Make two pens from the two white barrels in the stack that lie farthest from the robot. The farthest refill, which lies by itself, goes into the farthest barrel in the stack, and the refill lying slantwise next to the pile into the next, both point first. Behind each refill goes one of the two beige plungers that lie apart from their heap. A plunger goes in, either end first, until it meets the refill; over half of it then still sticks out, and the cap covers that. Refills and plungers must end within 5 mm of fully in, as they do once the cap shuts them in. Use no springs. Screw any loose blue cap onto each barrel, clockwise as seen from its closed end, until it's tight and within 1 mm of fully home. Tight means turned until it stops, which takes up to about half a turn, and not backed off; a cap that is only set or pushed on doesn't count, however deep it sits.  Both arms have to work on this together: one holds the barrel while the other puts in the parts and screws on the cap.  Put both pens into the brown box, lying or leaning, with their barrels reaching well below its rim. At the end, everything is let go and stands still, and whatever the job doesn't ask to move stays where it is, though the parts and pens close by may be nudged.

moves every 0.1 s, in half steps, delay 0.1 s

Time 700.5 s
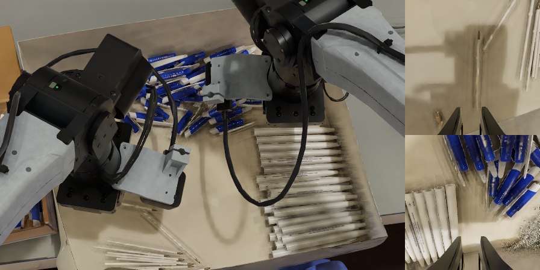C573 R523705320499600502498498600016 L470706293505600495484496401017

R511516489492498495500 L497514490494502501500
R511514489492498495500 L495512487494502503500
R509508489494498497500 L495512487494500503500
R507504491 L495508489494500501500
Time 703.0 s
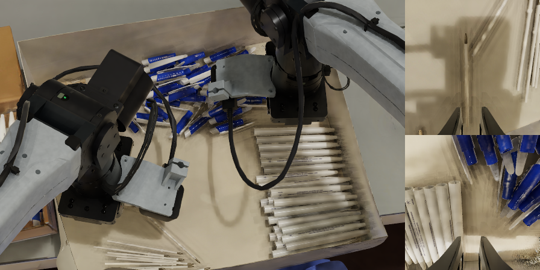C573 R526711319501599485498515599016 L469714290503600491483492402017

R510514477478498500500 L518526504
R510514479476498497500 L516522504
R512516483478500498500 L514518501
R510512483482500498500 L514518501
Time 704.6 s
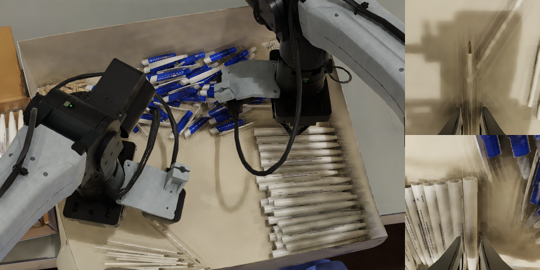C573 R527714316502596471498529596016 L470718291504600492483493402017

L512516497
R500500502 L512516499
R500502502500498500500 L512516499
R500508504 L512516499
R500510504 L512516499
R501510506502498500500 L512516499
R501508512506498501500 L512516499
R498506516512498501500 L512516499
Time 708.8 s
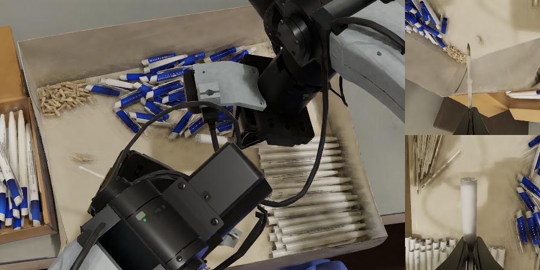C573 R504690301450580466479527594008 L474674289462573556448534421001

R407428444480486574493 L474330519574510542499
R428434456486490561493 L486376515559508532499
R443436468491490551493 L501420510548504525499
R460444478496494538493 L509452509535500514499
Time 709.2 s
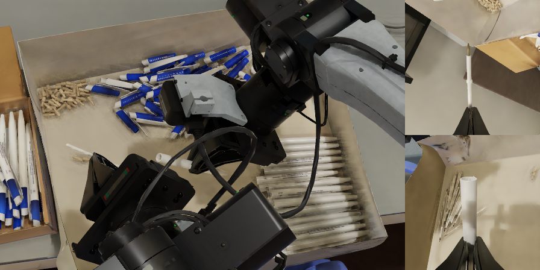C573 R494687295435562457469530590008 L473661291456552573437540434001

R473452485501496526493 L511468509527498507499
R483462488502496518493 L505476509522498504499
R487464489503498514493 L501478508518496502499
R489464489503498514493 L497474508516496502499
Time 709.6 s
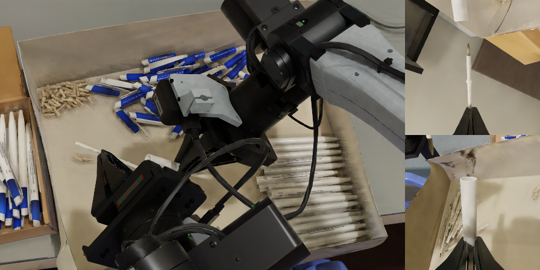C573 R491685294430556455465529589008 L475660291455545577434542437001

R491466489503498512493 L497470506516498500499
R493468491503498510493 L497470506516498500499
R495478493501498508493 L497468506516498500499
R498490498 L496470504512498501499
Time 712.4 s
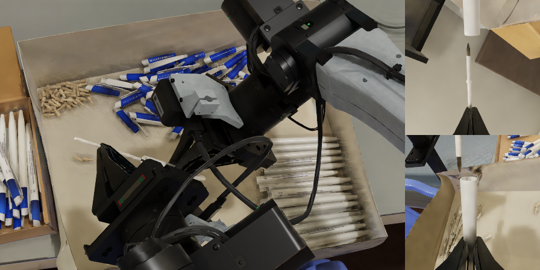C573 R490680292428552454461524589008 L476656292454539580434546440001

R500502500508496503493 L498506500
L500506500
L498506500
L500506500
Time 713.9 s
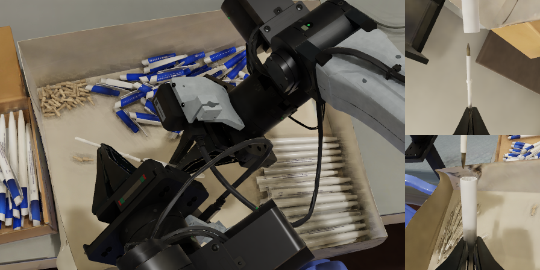C573 R490680293428552455459520589008 L476656292454539580433545440001

L502506500
L502506500
L500506500
L502506500
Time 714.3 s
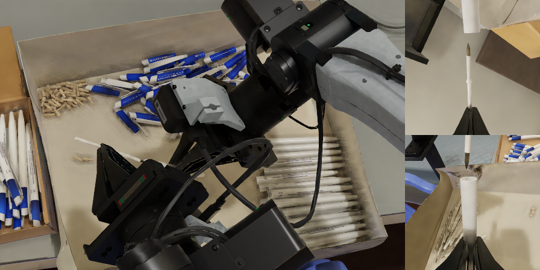C573 R490680293428552455458518589008 L476656292454539580433545440001

L502506500
L502504502
hold
hold
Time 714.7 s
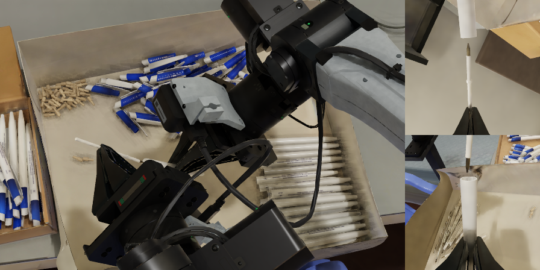C573 R490680293428552455457518589008 L476657292454539580433544440001

hold
hold
hold
hold
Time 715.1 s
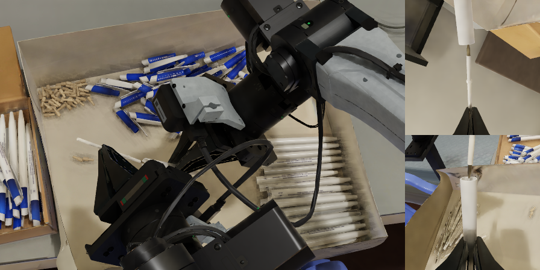C573 R490680293428552455457518589008 L476657292454539580433543440001

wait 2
R500502500498502498493
R500502500496504498493 L500498500500500496499
R500502500496504498493 L502502500500500498499
L502506500
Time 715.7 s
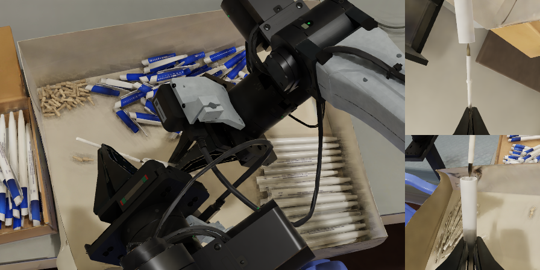C573 R490680293428552455458518589008 L476657292454538580433543440001

L502506500
L502506500
L506510499502498500499
L510514497506496499499
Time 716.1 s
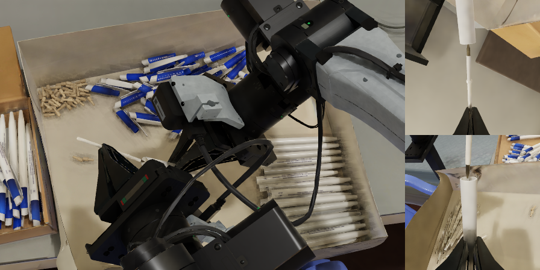C573 R490680293428552455459520589008 L476657292454538580433544440001

R502502498 L514522497508494499499
R500502498 L519522496510492499499
L515512495508494497499
L510508497508494497499
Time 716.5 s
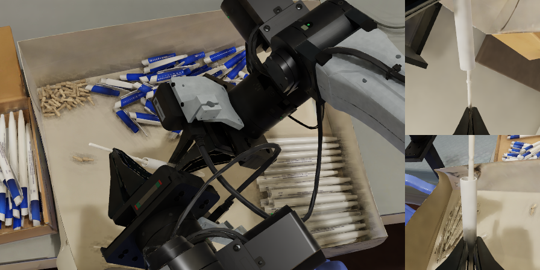C573 R490680293428553455459520589008 L479663292451535580434544440001

L506502497507496495499
R500496498 L508502499506496497499
L508502499
R500496498 L508502499
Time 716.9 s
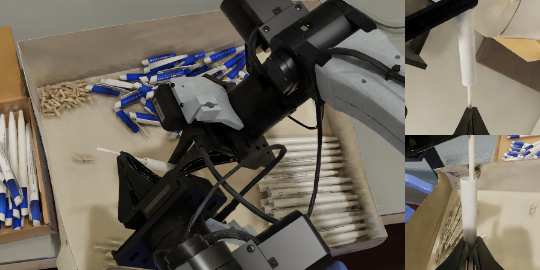C573 R490680293428553455459520589008 L479664292450534580435546440001

L508502499
R500496500 L510504499
R500496500 L512506499
R500496500 L508502499
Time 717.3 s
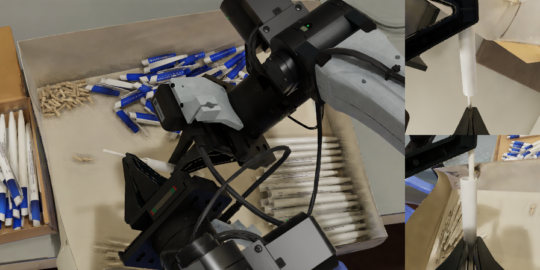C573 R490681293428553455459520589008 L481666292450533580435546440001

R500496498 L504498498
R500496500 L502494498
R500496500 L502494498
R500496500 L502492498
L502494498
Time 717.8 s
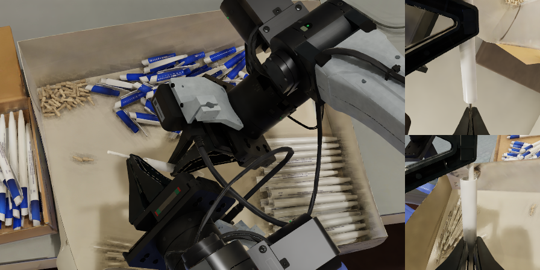C573 R490680293428553455459520589008 L481667292450533580435546440001

L502494498
L502496498
hold
hold
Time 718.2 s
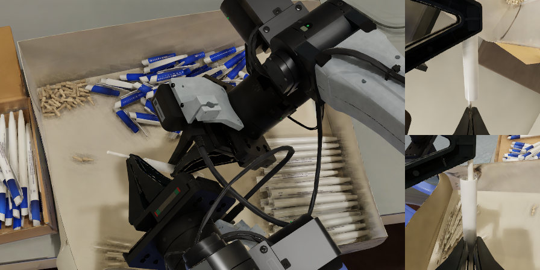C573 R490680293428552455459521589008 L481666292449533580436547440001

hold
L502500500500500500521
L502500500500500500521
L500500500500500500515
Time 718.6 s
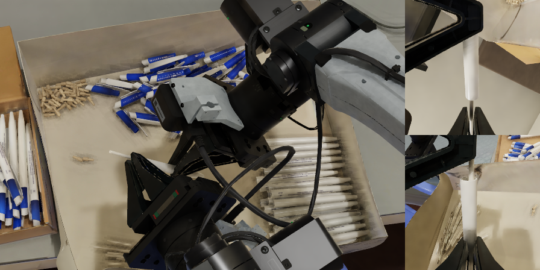C573 R490680293428552455459521589008 L481666292449533580436547440014

hold
hold
hold
R512512503 L495486491
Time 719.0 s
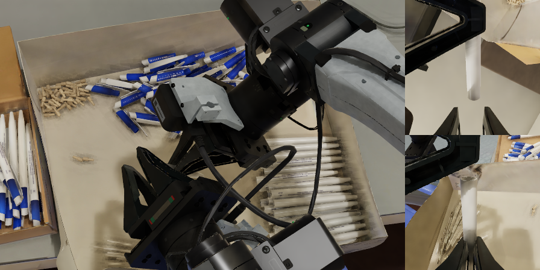C573 R490680293428552455459521589008 L482666292450533580436548440022

R522526504 L494470481
R558520500498510500493 L485476486488494485500
R591512497496522498493 L479484494475486465500
R621486497496532500493 L468516513457478445500
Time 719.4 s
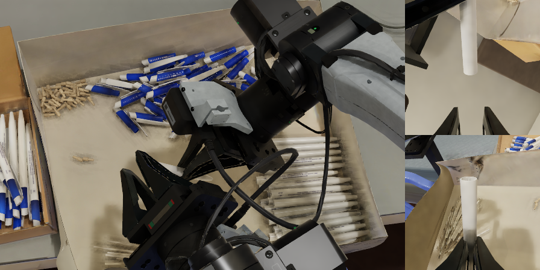C573 R495683292427552456461523589008 L482664290450536579437547438022

R627464499500536502493 L459544526445470430500
R619462496500534502493 L458564534436466421500
R612474490494532499493 L469574531432468416500
R592486484490526497493 L483582526431470414500
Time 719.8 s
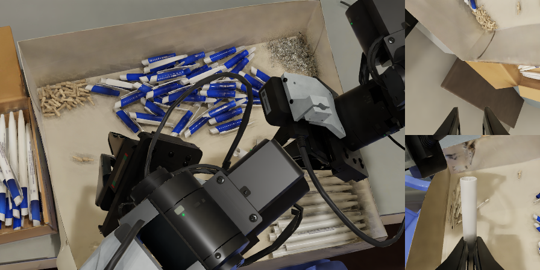C573 R516677293419552473481521596008 L474668297454566560464548420022

R580492480488520497493 L496592524427474412500
R558496480490514497493 L500594520425476412500
R546500481490510499493 L504588519427476410500
R526506479490504499493 L501602508440482435500
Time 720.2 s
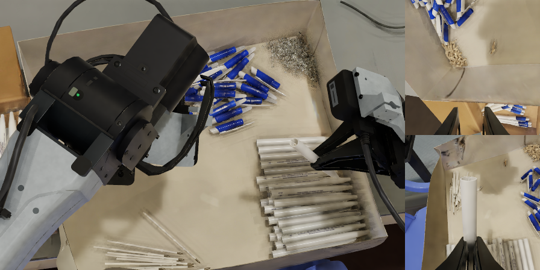C573 R529673293417552483494522597008 L467681306482595523502524403022

R514508483492502499493 L500618496452488461500
R506510485492500499493 L499626486463496490500
R503508486494500499493 L502628484473502505500
R503508488494500499493 L497612492485502510500
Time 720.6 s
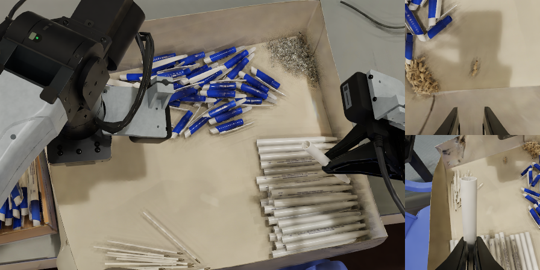C573 R530673293416552483495523597008 L463697306489599504512505401022

R503508488494500499493 L490592495491502513500
R503508490 L496566504497502510500
R503504494 L497552506499502508500
L500536500
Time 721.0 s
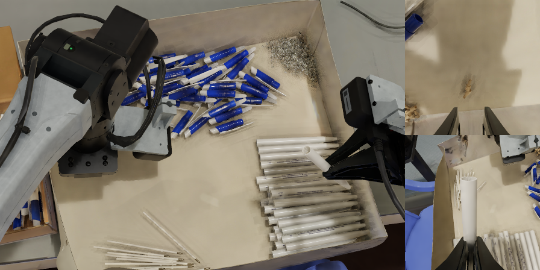C573 R531674291417552482495525597008 L461710305480598498511500401022

L502526496
L505518494
L507516495494500495500
L507516493494500495500
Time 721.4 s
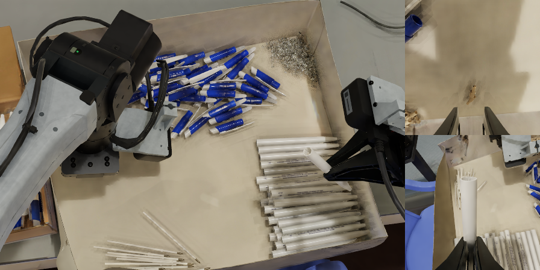C573 R531674291417552482495526597008 L460712306478598499510502401022

L507514491494500495500
L505512492
L505508494
L504504496
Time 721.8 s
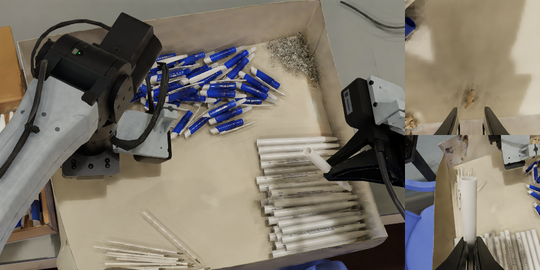C573 R531674291417552482495526597008 L460714305478597498510500401022

L504502498
hold
hold
hold
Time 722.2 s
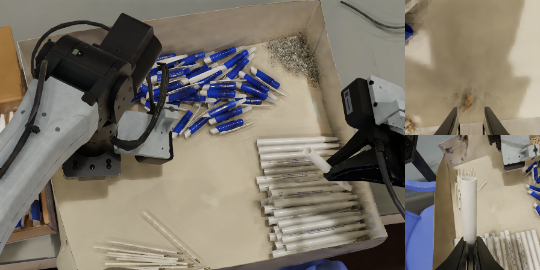C573 R531674291417552482495526597008 L461714305479598497510500401022

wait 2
L500506500
L502510502500496500500
L502514502
L502516502
L502512502
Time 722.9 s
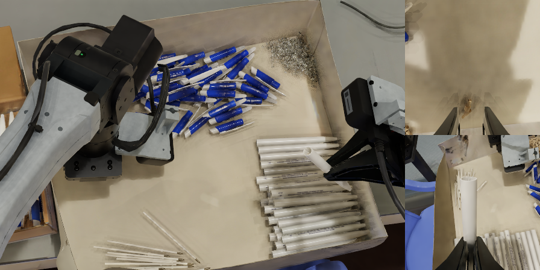C573 R531674291417552482495526597008 L461716305479598497511499401022

L502510502
L502510502
L502510502
L500508502
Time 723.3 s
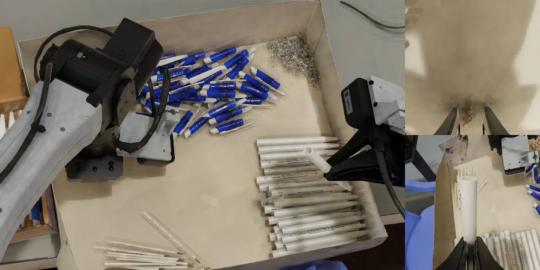C573 R531674291417552482495526597008 L461718305479598497511499401022

L500504502
L500504502
L500504502
L500504502
L500504502
L500504502
L500504502
L500504502500498500478
L500504500500498500478
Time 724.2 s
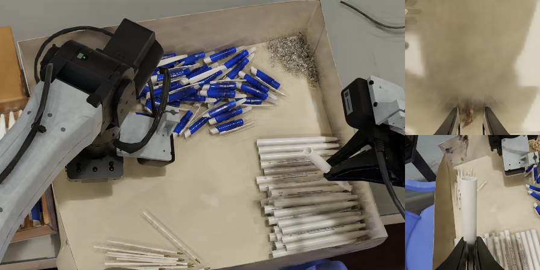C573 R531674291417552482495526597008 L461718305479598497511499401014

L500504498500498500493
L500504498
L500504498
L500504498
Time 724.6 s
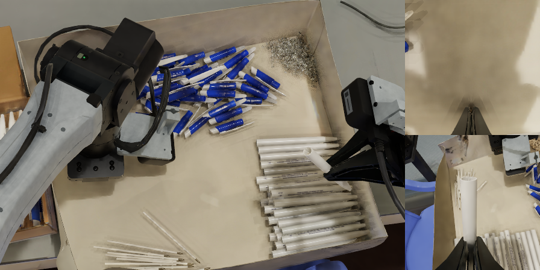C573 R531674291417552482495526597008 L461718305479598498511500401003

L500504498
L500504498
L505492492498506500497
L509480489498512500497
L527480473498536502497
L545478456498558502497
L558478446498568500497
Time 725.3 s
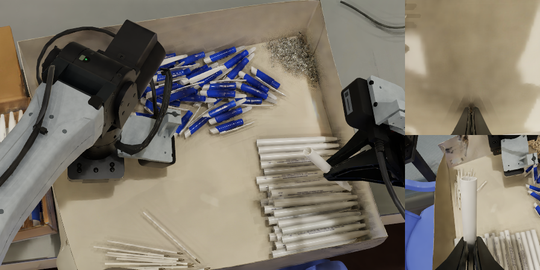C573 R531674291417552482495526597008 L462718304478598498506499400003

L562476450500570498497
L551482469503560494497
L540486482505550492497
L531492495505536492497
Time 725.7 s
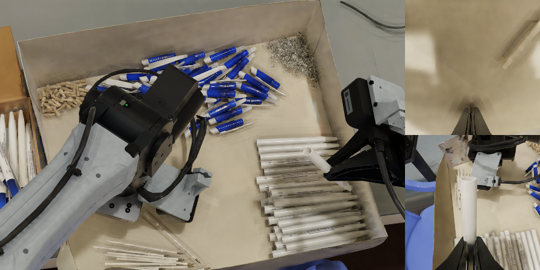C573 R531674291417552482495526597008 L469718295476597502475496403003

L524498499505524492497
L522498500503516492497
L522496500503512492497
L522496500501510492497
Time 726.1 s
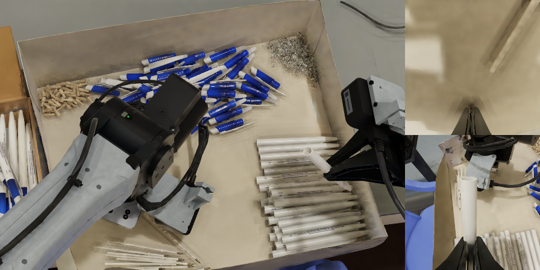C573 R531674291417552482495526597008 L470718294477597506466497406003

L522496498501508492497
L522496498501508492497
L522496500503508492497
L522496500503508492497
L522496498501508492497
L522496498501508492519
L522496498501506492519
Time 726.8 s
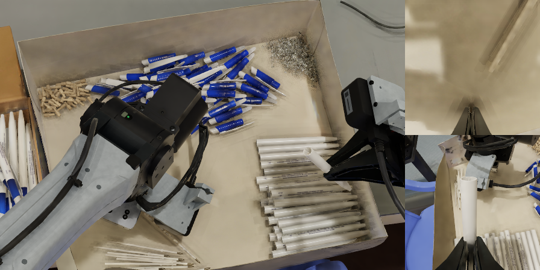C573 R531674291417552482495526597008 L470718294477597505465497406005

L522498500503506492514
L521498506505506490500
L521498506505506490500
L521498506505506490500
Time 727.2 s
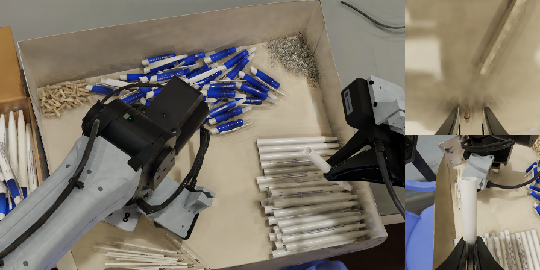C573 R531674291417552482495526597008 L470717293476597504464496407021

L521488506503506492500
L521478506503506492500
L521470506503506492500
L523462508505506490500
L521462508507490491500
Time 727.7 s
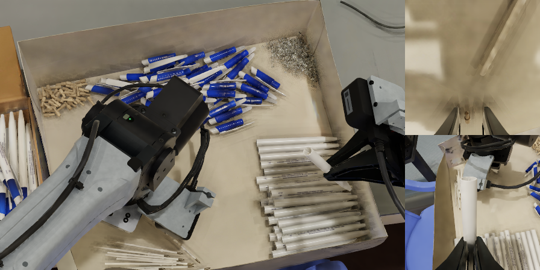C573 R531674291417552482495526597008 L470717293478597504464496407021

L515464510509476493500
L513464509513444491500
L511468507515420492500
L508474505517390492500
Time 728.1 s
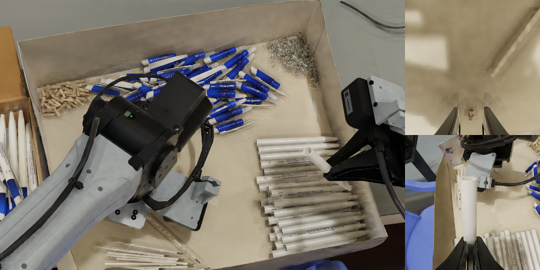C573 R531674291417552482495526597008 L472716294480598504478500402021

L506478503517368490500
L504480500519354490500
L504478500519346490500
L504478504521342490500
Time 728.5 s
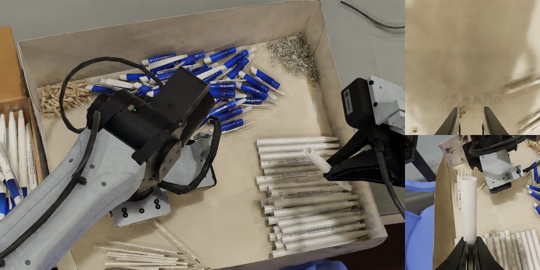C573 R531674291417552482495526597008 L474715293483598500546508411021

L501478508521338492500
L501482510519338496500
L501482512516336500500
L501484512514340501500
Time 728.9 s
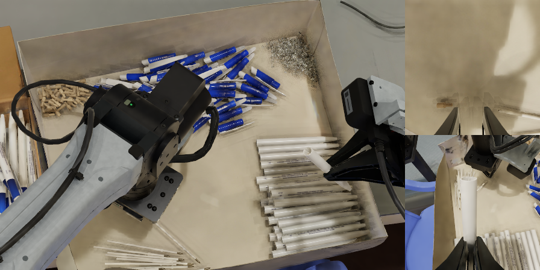C573 R531674291417552482495526597008 L475715292486599496591511460021

L497486508514344503500
L495484506512358503500
L495484508512370503500
L495484510510390503500
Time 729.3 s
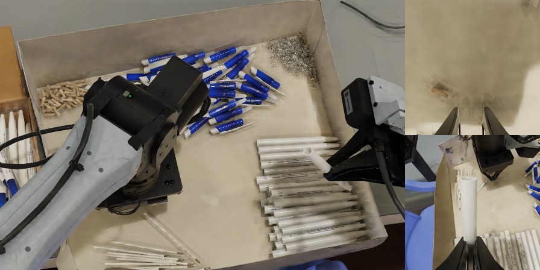C573 R531674291417552482495526597008 L476716292489599491594513530021

L493484509508404503500
L493484509508426503500
L493486511508440503500
L493486511506462503500
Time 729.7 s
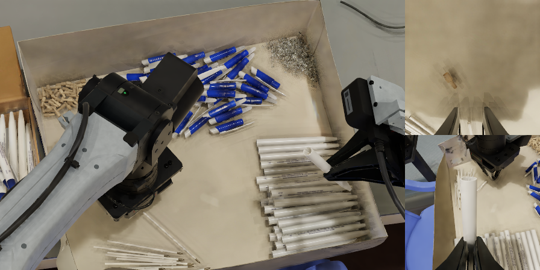C573 R531674291417552482495526597008 L476716292492599489572513568021

L491486511506476503500
L489484511504488502500
L489486511504492502500
L489484511504496502500
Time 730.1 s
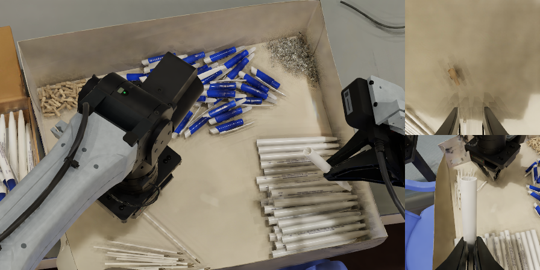C573 R531674291417552482495526597008 L476716292493599489563513576021

L489484511504498502500
L491484509
L493486507
L495486506
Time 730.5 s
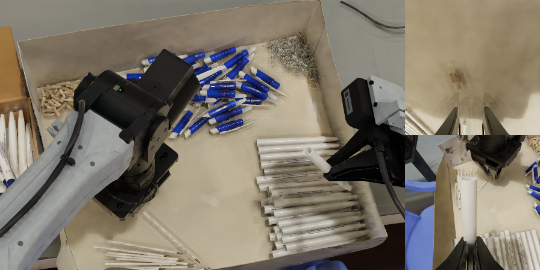C573 R531674291417552482495526597008 L475716292493599489562513577021

L498490504
L498492502
L500494502
L500494500
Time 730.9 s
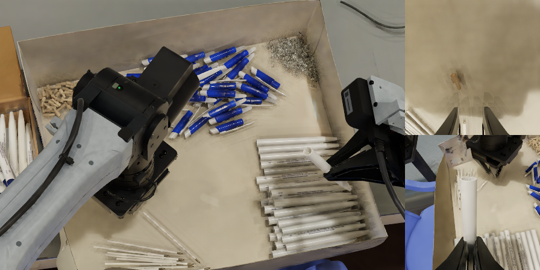C573 R531674291417552482495526597008 L475715293492599490562513577021

L500496500
L502496500
L502496500
L502496500
L502496500
hold
L502496500
L502496500
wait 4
L496498502509498507500
L492498503516496516500
L483502504529492531500
